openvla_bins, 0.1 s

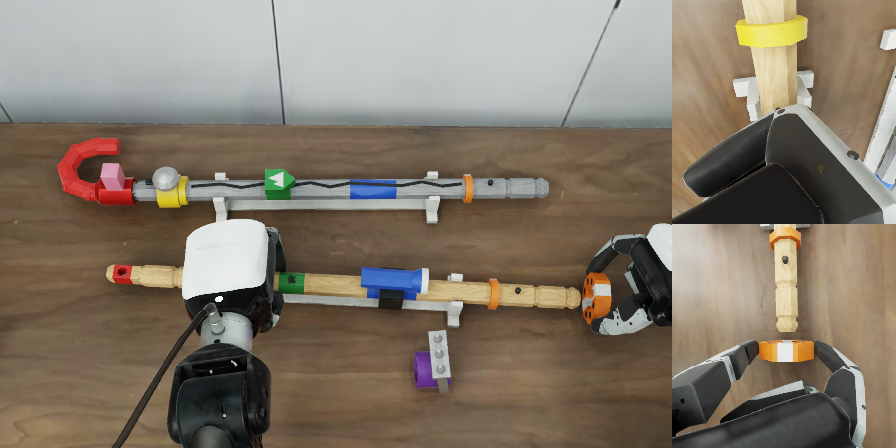R 279 78 858, -40 44 81, 8 -86 50, 52, tips -9 121 183, -8 191 178, -16 123 109, -30 128 112, -51 130 118. L -65 64 879, 34 33 88, 12 -94 31, 21, tips 46 140 167, 43 180 163, 39 129 100, 54 130 101, 76 130 103. Camera 844, 0 -46 -89

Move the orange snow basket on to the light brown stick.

127 128 129 128 128 128 12 128 128 128 128 128 128 128 128 128 128 128 128 128 128 128 128 128 128 128 128 128 0 128 128 128 128 128 128 128 128 128 128 128 128 128 128 128
